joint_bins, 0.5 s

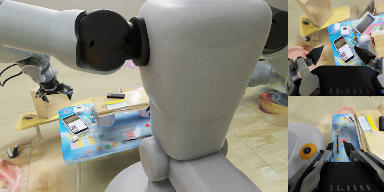R joints -52 40 -2 122 11 -30 -56, 279 -4 128, 0 76 -65, 100 -1 0, 29. L joints 110 22 -51 -109 -112 23 -13, 486 338 131, 45 -16 -88, -24 -97 5, 92. Camera -473 299 663, 81 -30 -49, -35 -94 0

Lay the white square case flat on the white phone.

128 128 128 128 128 128 128 83 126 132 132 129 126 127 128 255
